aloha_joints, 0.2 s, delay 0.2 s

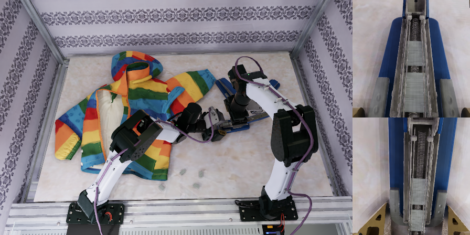R joints 12 107 82 -62 -5 92, 346 -209 74, 3 9 -100, -98 -20 -5, 59. L joints -45 137 77 35 31 13, 337 -178 11, 16 -91 -38, -98 -17 1, 59. Camera -150 8 953, 49 1 -87, -2 -100 -1
[-0.783, 2.394, 1.342, 0.609, 0.537, 0.232, 0.62, 0.218, 1.862, 1.430, -1.076, -0.088, 1.601, 0.62]

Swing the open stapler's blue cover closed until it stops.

[-0.783, 2.394, 1.342, 0.609, 0.537, 0.232, 0.47, 0.119, 1.520, 1.354, -1.008, -0.107, 1.548, 0.65]
